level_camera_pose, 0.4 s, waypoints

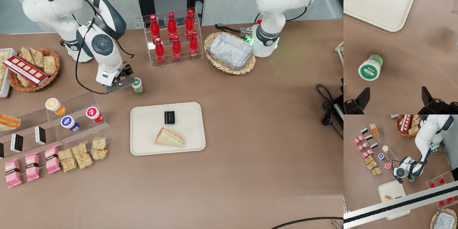R -297 884 550, -13 97 20, -90 -3 -44, 89. Camera 1054, -4 92 38, 100 5 0
R426721388487597520410497456089

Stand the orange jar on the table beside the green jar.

R389698369488597523412500453089
